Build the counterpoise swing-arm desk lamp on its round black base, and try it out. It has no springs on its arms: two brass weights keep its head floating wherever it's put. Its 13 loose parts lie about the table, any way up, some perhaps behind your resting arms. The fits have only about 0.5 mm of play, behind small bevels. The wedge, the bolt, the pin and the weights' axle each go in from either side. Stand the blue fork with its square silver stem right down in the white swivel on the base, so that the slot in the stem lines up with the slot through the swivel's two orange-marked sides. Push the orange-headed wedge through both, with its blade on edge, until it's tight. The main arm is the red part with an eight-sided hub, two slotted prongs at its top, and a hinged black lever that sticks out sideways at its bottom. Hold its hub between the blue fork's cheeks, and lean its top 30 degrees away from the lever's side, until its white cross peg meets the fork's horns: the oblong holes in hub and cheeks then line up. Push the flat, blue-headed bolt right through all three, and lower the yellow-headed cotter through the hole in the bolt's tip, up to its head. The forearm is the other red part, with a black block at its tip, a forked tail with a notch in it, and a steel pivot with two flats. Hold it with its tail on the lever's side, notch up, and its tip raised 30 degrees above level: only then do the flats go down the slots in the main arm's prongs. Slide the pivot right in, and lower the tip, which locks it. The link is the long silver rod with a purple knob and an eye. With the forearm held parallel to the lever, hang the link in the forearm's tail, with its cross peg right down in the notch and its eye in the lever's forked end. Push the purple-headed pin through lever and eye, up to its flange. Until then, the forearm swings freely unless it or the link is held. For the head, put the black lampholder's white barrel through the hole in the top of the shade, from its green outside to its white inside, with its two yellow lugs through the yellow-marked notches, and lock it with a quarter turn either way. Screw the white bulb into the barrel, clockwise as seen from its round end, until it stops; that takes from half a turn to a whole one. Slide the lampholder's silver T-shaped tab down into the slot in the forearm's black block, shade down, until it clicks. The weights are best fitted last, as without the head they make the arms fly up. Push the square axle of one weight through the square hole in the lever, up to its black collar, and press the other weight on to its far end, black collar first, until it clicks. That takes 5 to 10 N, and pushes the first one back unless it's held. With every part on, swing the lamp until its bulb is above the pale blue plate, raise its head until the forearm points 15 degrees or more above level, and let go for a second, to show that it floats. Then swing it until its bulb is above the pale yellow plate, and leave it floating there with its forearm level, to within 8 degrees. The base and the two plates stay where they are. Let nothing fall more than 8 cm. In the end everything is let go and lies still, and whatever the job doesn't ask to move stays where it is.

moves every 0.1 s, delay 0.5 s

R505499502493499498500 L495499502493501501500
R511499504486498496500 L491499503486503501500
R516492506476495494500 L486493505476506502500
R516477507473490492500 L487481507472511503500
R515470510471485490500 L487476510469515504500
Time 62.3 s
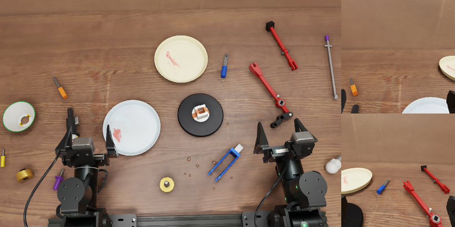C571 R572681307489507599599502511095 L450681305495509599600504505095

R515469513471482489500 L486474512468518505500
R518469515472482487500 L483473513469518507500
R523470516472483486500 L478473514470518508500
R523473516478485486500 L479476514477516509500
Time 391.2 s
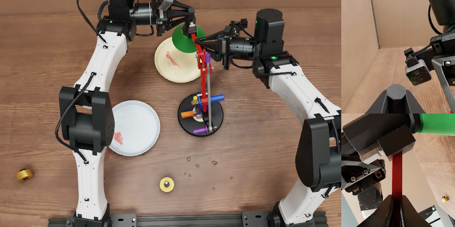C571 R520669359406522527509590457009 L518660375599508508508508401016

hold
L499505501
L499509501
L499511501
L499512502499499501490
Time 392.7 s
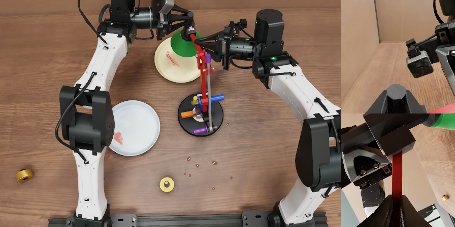C571 R519669359406521526508590458009 L518665376599511511510506401016

R501490500501500500492 L503514501495501502490
R503498502501502498492 L502500500503502499490
R502497503502501498492 L501501501503502498490
R502496502 L501503500
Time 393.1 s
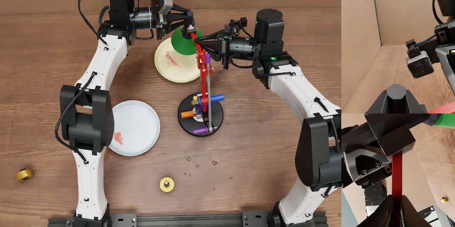C571 R519669359406520527508591460009 L518665376599509511510507401016

R501496502 L501504500
R501496502 L502504500
R501496502 L502504500
R501496502 L502504500
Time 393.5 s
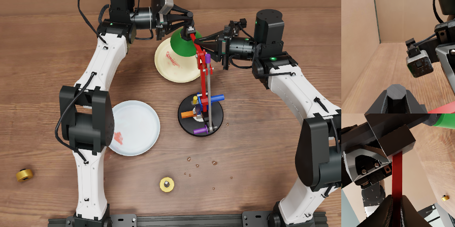C571 R519669359406521526508590458009 L518665376599510510510507401016

R501496502 L501504500
R501496502 L501504500
R501496502 L501504500
R501496502 L501504500
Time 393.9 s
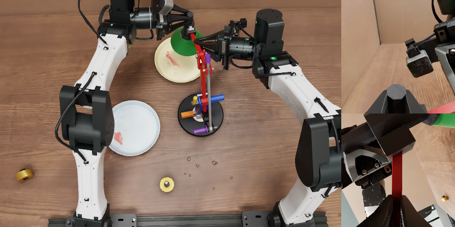C571 R519669359406521526508591458009 L518665376599510510509508401016

R501496502 L500504500
R501496502 L500503501
R501497502 L500503501
R501497502 L501502501
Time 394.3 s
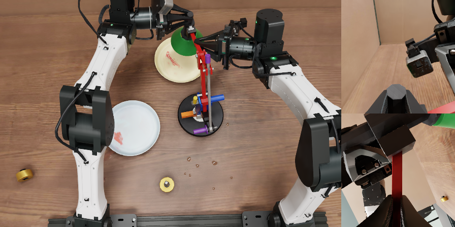C571 R520669359406521527509591459009 L518665376599509510509507401016

R501496502
R501496502
R501496502
R501496502
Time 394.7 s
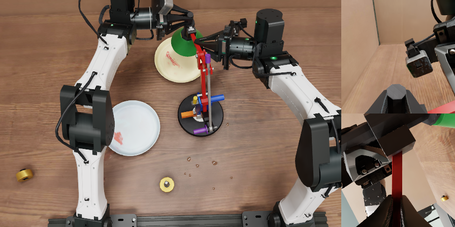C571 R520669358406521526509590458009 L518665376599509509509507401016

R501496502
R501496502 L499500500
R501496502 L498500500
R500496502 L498500500500500500520
